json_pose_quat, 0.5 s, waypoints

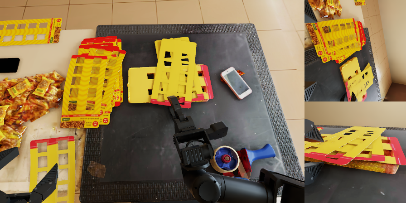R 480 82 39, 87 20 -45, -44 -10 -89, 41. L 270 445 242, 76 -31 -58, -38 -92 -1, 108. Camera 190 172 749, 39 -2 -92, -4 -100 0
{"right": {"position": [0.480, 0.082, 0.039], "rotation": [0.409, -0.665, 0.533, -0.326], "gripper": 0.041}, "left": {"position": [0.270, 0.445, 0.242], "rotation": [0.086, 0.870, -0.175, 0.452], "gripper": 0.108}}

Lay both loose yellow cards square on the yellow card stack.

{"right": {"position": [0.475, 0.081, 0.073], "rotation": [0.476, -0.620, 0.497, -0.378], "gripper": 0.008}}
